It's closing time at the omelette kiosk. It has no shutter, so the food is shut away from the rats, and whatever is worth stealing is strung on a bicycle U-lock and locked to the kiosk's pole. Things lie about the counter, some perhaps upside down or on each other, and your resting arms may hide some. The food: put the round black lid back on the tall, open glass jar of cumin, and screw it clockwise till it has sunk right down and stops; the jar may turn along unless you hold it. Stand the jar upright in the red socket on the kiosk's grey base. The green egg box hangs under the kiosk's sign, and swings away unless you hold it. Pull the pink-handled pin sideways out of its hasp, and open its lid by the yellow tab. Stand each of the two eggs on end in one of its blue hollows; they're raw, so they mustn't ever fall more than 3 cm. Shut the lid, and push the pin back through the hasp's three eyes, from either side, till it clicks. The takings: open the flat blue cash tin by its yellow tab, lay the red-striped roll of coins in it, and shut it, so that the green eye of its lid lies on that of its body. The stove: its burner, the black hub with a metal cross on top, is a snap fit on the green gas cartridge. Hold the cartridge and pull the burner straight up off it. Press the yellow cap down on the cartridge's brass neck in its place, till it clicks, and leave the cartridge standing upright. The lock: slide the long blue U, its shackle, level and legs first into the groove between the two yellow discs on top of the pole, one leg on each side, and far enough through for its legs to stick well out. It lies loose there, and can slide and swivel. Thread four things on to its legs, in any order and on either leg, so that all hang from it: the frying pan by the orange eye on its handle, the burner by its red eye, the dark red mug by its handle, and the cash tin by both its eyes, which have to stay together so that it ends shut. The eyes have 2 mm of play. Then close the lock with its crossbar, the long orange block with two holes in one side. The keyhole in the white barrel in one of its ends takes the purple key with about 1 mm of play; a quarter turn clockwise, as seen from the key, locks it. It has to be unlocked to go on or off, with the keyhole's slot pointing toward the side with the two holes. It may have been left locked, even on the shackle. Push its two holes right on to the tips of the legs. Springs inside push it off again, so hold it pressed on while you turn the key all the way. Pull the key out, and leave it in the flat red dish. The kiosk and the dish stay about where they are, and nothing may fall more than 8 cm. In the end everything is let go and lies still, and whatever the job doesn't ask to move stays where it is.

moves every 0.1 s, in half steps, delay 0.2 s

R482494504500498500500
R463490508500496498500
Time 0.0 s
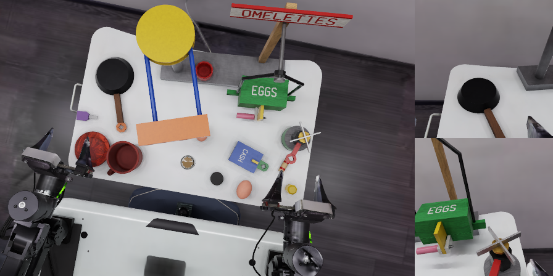C587 R551696238512518598598513485088 L413700263524523594597496476088

R427472517502492496500
R402454524504492496500
R391444529506494497500
R389442529508496499500
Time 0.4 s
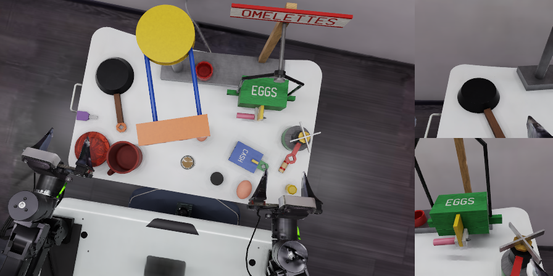C587 R536695241504523597599508494088 L413700263524523594597496476088

R385444530508492501500
R383446530506490501500
R379448530504490500500
R378450528502490500500
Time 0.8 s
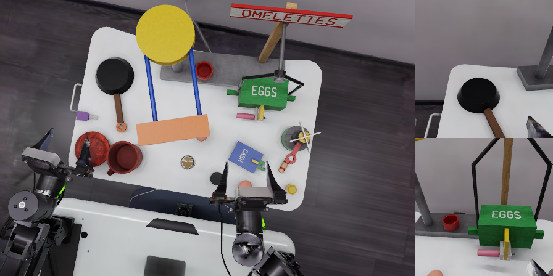C587 R513687247498522598600504502088 L413700263524523594597496476088

R382454526502488498500
R384458526502488498500
R414470518502492498500
R441478511500494496500
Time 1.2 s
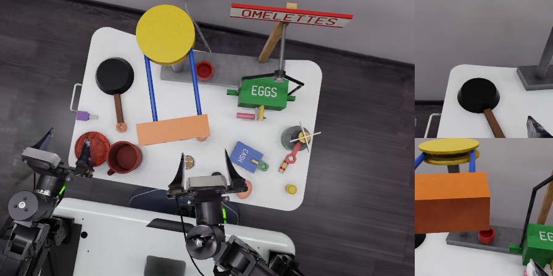C587 R489679252490521597599502510088 L413700263524523594597496476088

R474488505
R492494501
hold
hold
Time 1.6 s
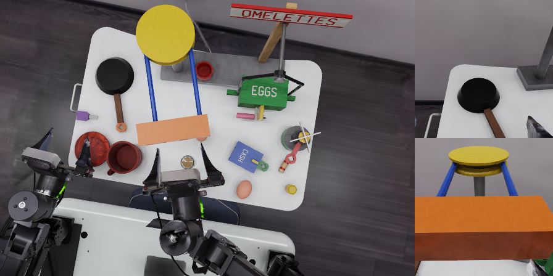C587 R482677254488522597599501512088 L413700263524523594597496476088

R498496500
R498496500
hold
hold
hold
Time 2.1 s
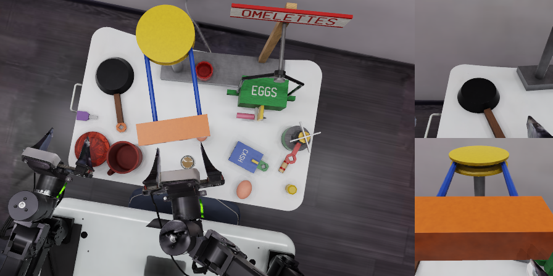C587 R482677254488522597599501512088 L413700263524523594597496476088

hold
R500500502
R499500506
R499500510
R498498514
R497498512
R493496511
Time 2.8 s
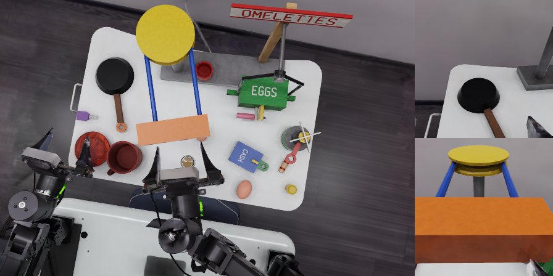C587 R482677256489522597599499512088 L413700263524523594597496476088

R491496513502500504500
R491496513
R492494515
R492494517500502504500
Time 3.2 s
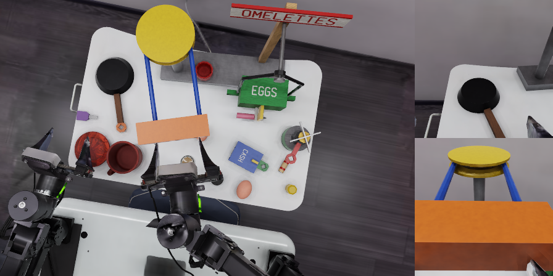C587 R481677257489522597599499511088 L413700263524523594597496476088

R490494515
R490496515500504504500
R492498517
R494498515500504502500
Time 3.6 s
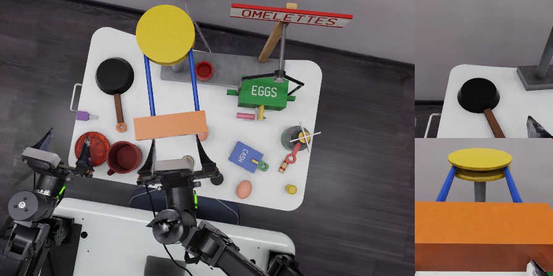C587 R479677259490522597599499510088 L413700263524523594597496476088

R494496517
R494498517500504502500
R494498517500504504500
R496498517500506502500
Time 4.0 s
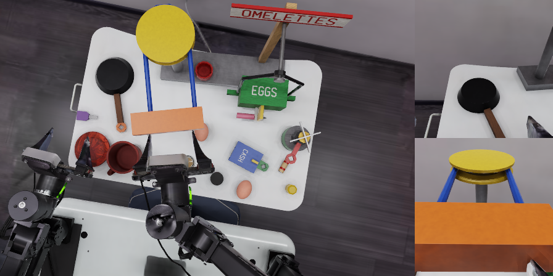C587 R477676262492522597600499508088 L413700263524523594597496476088

R498498518500506502500
R498498516500506502500
R500498518500506504500
R498498518500506504500
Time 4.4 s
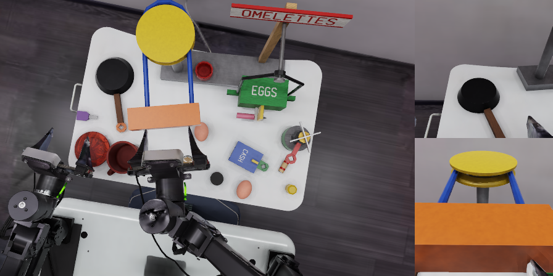C587 R475676264494522597600499506088 L413700263524523594597496476088

R498498518500506502500
R498498518
R500498520500506502500
R500498520
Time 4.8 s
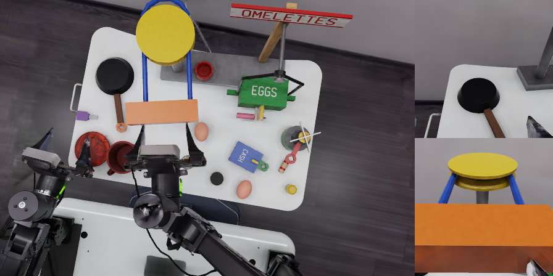C587 R474676266497521598600499503088 L413700263524523594597496476088

R500498518500506502500
R500500518500506502500
R500500518500506502500
R502498520500506502500
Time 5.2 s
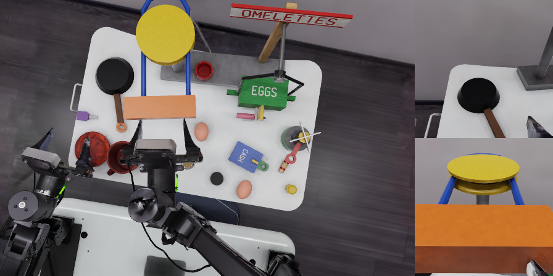C587 R472676269499521598600499501088 L413700263524523594597496476088

R502498520500506502500
R502498520500506502500
R502498518500506502500
R502498520500506502500
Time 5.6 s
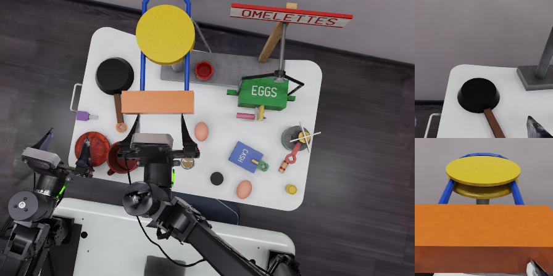C587 R472676272501521598600499499088 L413700263524523594597496476088

R502500518500506502500
R502500518500506502500
R502500520500506502500
R502500518500506502500
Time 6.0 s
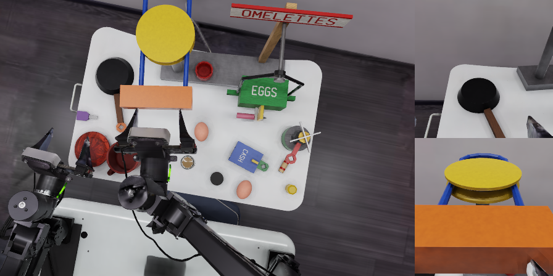C587 R471676274504521598600500496088 L413700263524523594597496476088

R504498514
R503498512
R505500509
R505500507
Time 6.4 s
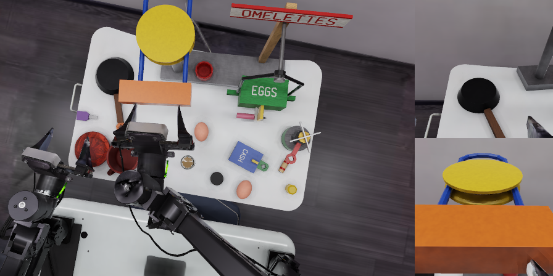C587 R470676276506521598600500494088 L413700263524523594597496476088

R505500505
R505500505
R505500505
R505500505
R505500505
R502500504
hold
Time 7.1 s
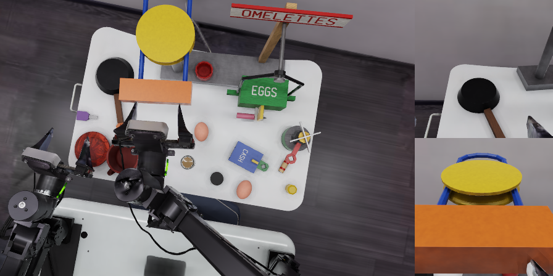C587 R471676277506521598600500494088 L413700263524523594597496476088

hold
hold
R499496490
R497494478
R501494458497500492500
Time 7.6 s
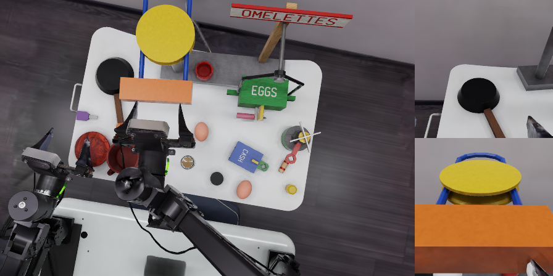C587 R471676277506521598600500493088 L413700263524523594597496476088

R501494437496496484500
R507508439489484459468
R514522448480476434468
R519534455474466412482
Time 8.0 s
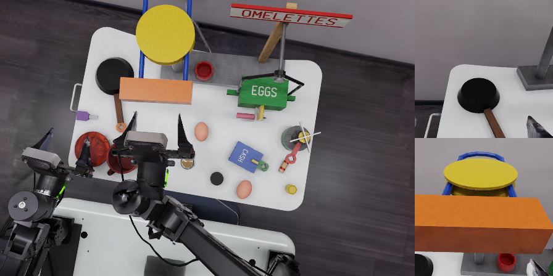C587 R471675269505523597600492497075 L413700263524523594597496476088

R517542458472456403500
R519544457470450401500
R519544459470448403500
R521544459471446405500 L513508492495510509474
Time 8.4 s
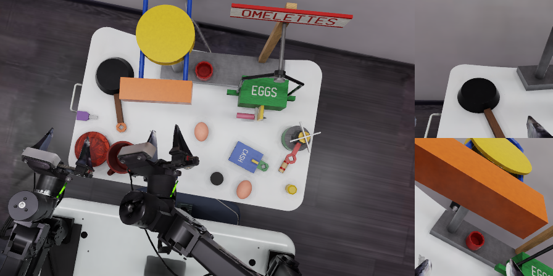C587 R475680262499538592578442525057 L413700263524523594597496476088

R523546459471444407500 L524516485490520517474
R523544459469440411500 L553532468480546535486
R523540459470436413500 L573546453471564548500
R521538457468432419500 L586554444470578550500
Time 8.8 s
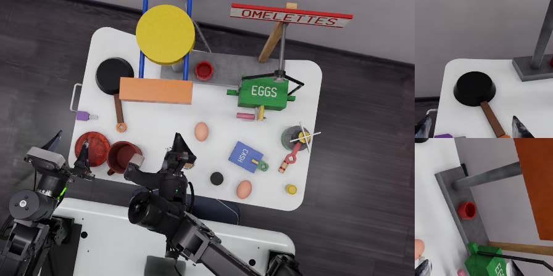C587 R479688256496557582523420556057 L417703261532532589593503465063

R523540457469432421500 L584556442474582549500
R525542457467428425500 L586554440479588541500
R527544457465426428500 L586552440480590535500
R531560454462422432500 L586546448481592524500
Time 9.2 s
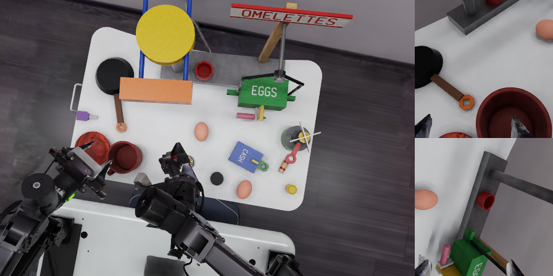C587 R483694250496574567461437567057 L433715250556562554559515421063

R537574453458418436500 L585538456480594516500
R541590453455412443500 L582526476480594502500
R545598452454408449500 L579518491477594491500
R545598450453406459500 L576512497473590477500
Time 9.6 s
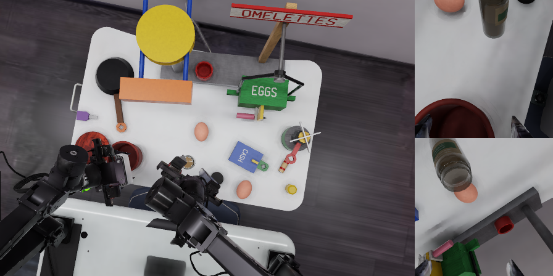C587 R491708243500590543412480542057 L451724243566575498495502400063

R545596450452406467500 L572510498470582465500
R541592451453408479500 L570506498468568453500
R537588453454410487500 L568500498467554445500
R526566461465430494500 L568496500469536439500
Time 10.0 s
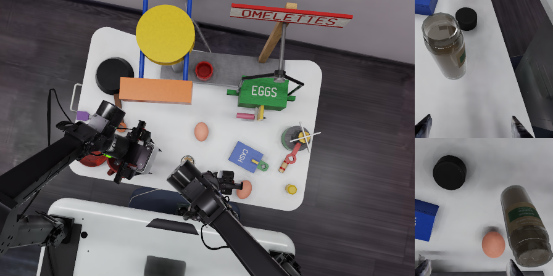C587 R499724237501598518400502498057 L464728246567560457452491413063

R518544468474448499500 L566494500470520437500
R507520477486470500500 L552488498476508450500
R504510479492484499500 L534492500488502465500
R502504482494492499500 L516494498492500483500
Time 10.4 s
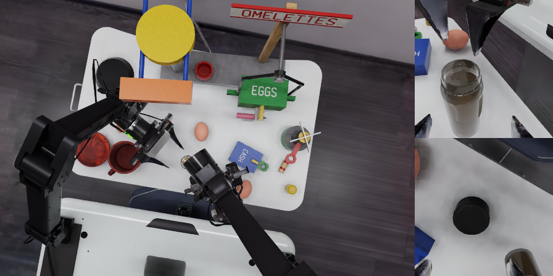C587 R502733234499600503406500466057 L477729248574525438436498423063

R504504481494496497500 L506488497493498491500
R504504481494496497500 L502488496494498497500
R504504481494496497500 L502488496494498499500
R504504483494498499500 L502490496492498501500
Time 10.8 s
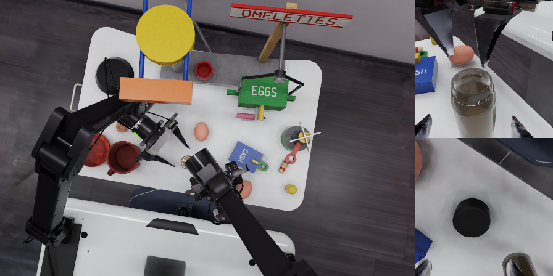C587 R502733234499600502406500465057 L478730248575520437436502424063

R503502490 L502490496492498501500
R501500494 L500492496
L500494498
L500496500
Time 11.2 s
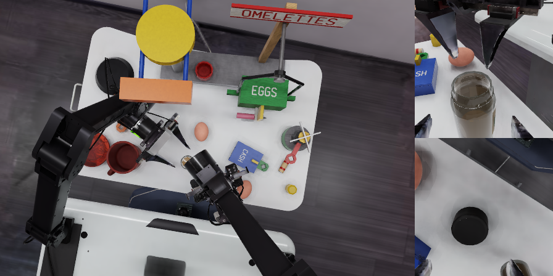C587 R502734232500600500407500464057 L479729248576518437436501423063

hold
hold
hold
R502508500 L504504498
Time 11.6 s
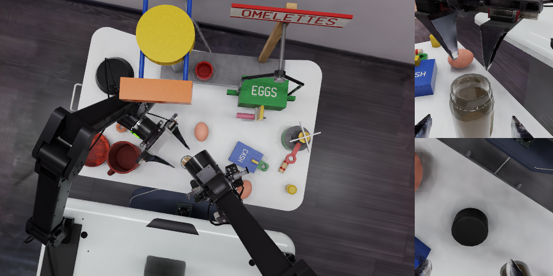C587 R502734232500600500407500464057 L478729248576518437436500423063

R502514502 L507508495
R500532504 L515522490
R501546506 L519532488
R499552508 L519542488
R497550510 L517548490
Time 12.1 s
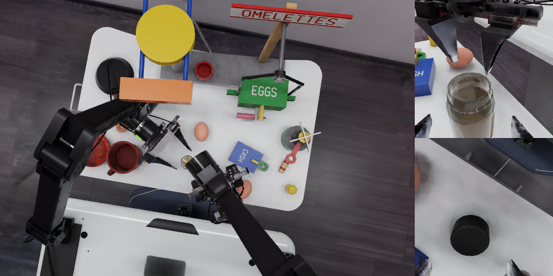C587 R503739231501600499407500463057 L481732246576518437436500423063

R497538508 L511538495
R499526508 L508526497
R499512506 L504514500
R498506504 L500510498
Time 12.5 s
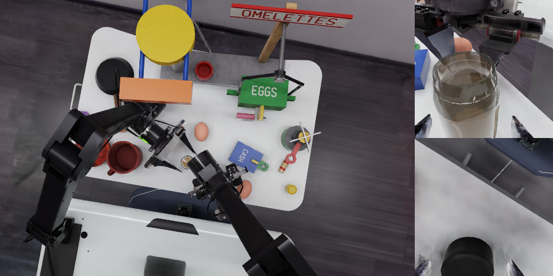C587 R503747232500600499407500463057 L483738245576518437436501423063

R498502504502500500460 L500506500500500498460
R500502502500500500460 L500506500500500498460
R500502502500500498460 L500504498498500498460
R500502502500500498463 L500504498500500500463
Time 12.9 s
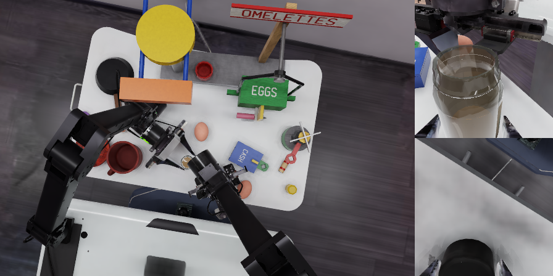C587 R503747232500600499407500463039 L483739244576518437436500423038

R500502502502500500463 L498504500500500500462
R500502502502500500463 L498504500500500500463
R500488504
R500476502
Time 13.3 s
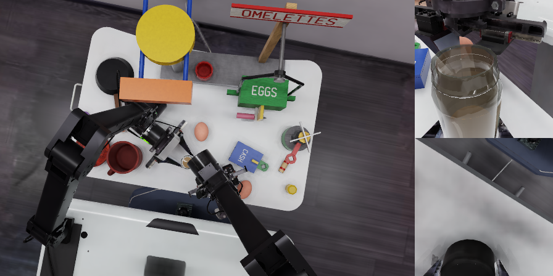C587 R503747232500600499407500463039 L483739244576517437436500423038

R500450502
R502430500
R504450498
R500450498
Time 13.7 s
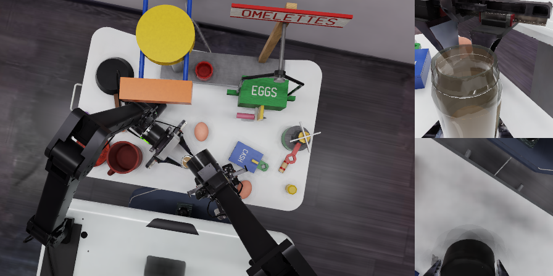C587 R502739233499600501407500463039 L483739244576516437437500423038

R496438500
R494446503
R481458510498498498490
R464460518498494496490
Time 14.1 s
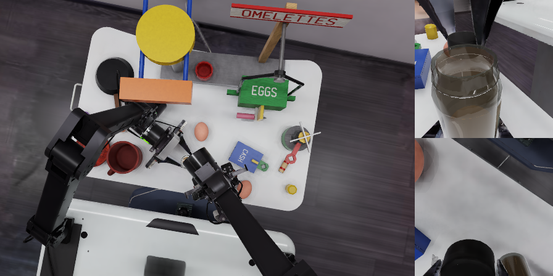C587 R501729234499600501407499463039 L483739244576516437437500423038

R457458525500494498490
R460466523498494498490
R464472520
R464476520500496500490
